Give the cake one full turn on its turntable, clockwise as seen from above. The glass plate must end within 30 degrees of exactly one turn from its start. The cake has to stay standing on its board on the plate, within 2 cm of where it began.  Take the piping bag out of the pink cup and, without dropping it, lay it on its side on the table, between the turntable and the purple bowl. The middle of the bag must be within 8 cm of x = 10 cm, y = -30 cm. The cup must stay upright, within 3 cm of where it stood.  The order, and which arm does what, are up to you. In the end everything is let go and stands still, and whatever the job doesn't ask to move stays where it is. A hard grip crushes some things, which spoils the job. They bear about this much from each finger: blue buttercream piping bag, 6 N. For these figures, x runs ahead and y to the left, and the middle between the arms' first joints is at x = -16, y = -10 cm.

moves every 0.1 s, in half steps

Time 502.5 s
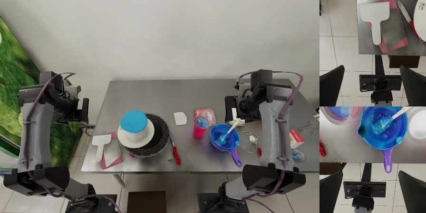C549 R586639346501589546600500497087 L406640348505590544600495501087

R491508510504494501500
R483516519509488503500
R467528532517476503489
R449530537523466504489
R437530537525458506487
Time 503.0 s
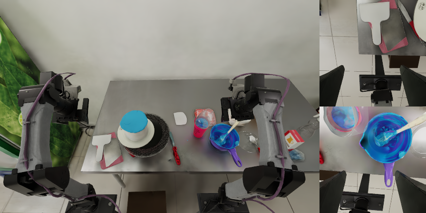C549 R583647354495585552600501507075 L406640348505590544600495501087

R433530535528456508493
R433532537528456508489
R437528533524456508492
R449514521517466507495
R454508516517470505493
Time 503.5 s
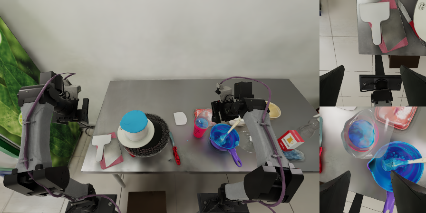C549 R574656362479577561595502530061 L406640348505590544600495501087

R458506517517472505493
R460506515517474503500
R463502512515478504500
R467498510513480504500
R473494507511484504500
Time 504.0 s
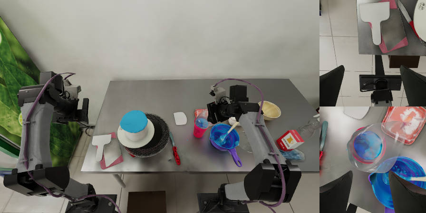C549 R570660366471572563591501540056 L406640348505590544600495501087

R475494506511484504500
R475496506511484502500
R473498507511484502500
R473498509511486502500
R478496504509488503500
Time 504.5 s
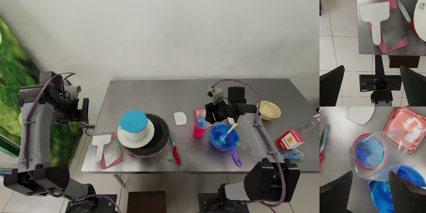C549 R568662369467569565589500546056 L406640348505590544600495501087

R484492501505490503500
R486490498505492503500
R486488500505494503500
R488490500504494501500
R490490500504496501500
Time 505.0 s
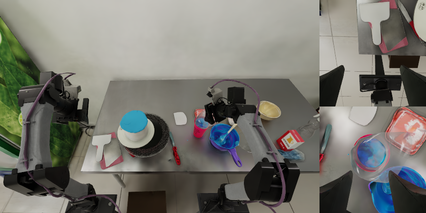C549 R567662369465568564588500547056 L406640348505590544600495501087

R490490500504496501500
R492490501
R496492499
R498492500
R500492500
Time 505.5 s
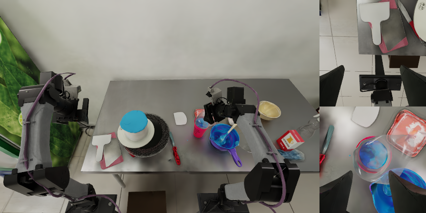C549 R566661369464567564587500549056 L406640348505590544600495501087

R500496500
hold
hold
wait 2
R497520509
R497540517502500502500
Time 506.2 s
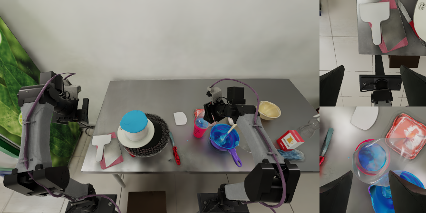C549 R566661370464566566587499549056 L406640348505590544600495501087

R495562517
R494570513494502503500
R494564511492500503500
R495562509490502502500
R497550505488502502500
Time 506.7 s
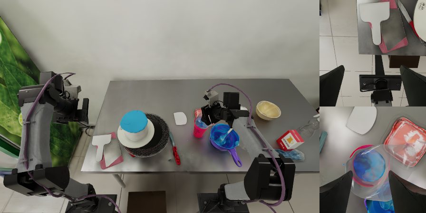C549 R565669374463563569587496550056 L406640348505590544600495501087

R495544505490502502500
R497542507490504502500
R497544505490504502500
R498546502488504502500
R500544502488506502500
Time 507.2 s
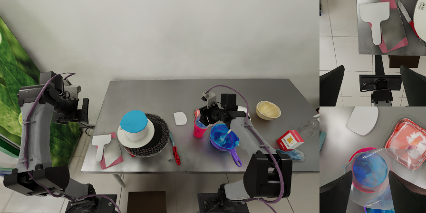C549 R564672375462562568586496551056 L406640348505590544600495501087

R501544504490506502500
R500540502490506502500
R502536500488506502500
R504532499488506502500
R504528499490506502500
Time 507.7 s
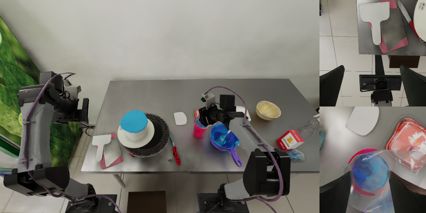C549 R563675376462563568586497551056 L406640348505590544600495501087

R504526499490506502500
R504526499490506500500
R504524499492504499500
R504516497494504499500
R504508497
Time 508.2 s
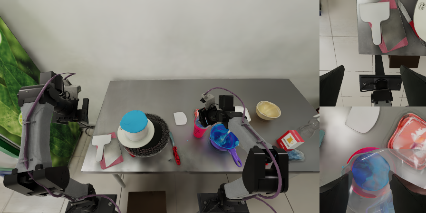C549 R563678376462565566587500550056 L406640348505590544600495501087

R504502499
hold
hold
hold
hold
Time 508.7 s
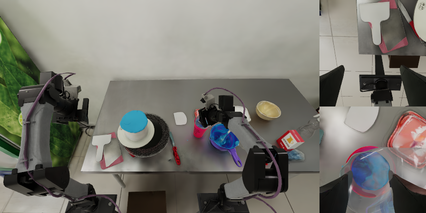C549 R564678375463566566587500549056 L406640348505590544600495501087

hold
hold
R500498502502500500460
R500498502502500500460
R500498502502500500469
R500498502502500500490
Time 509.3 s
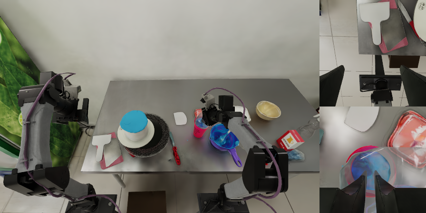C549 R564678375463566566587500549011 L406640348505590544600495501087

hold
hold
hold
hold
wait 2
R499494504
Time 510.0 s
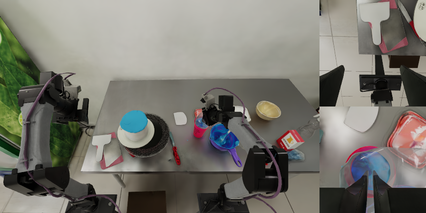C549 R564678376463566566587500549006 L406640348505590544600495501087

R499488506
R500478510
R498468512
R498452514
R497434517
R497412521508498501500
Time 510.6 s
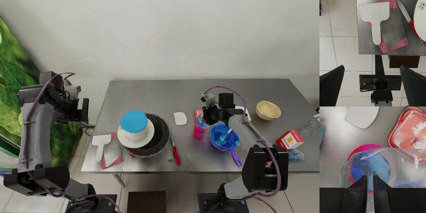C549 R564676375464569563588502548006 L406640348505590544600495501087

R496398523512498502500
R495388521512498502500
R496382515511498502500
R496376511511498502500
R496372511512498502500
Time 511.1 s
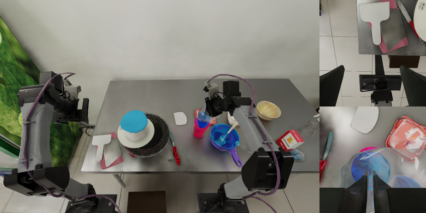C549 R564658375464569563588502548006 L406640348505590544600495501087

R495372509512498502500
R497372507512498502500
R497406507512498502500
R495438509512498502500
R497466505506498501500
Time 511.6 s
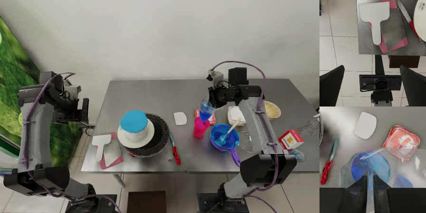C549 R564643375464567565588500548006 L406640348505590544600495501087

R496474503
R497472505506498501500
R497468505509498503500
R496472503509498503500
R496484501
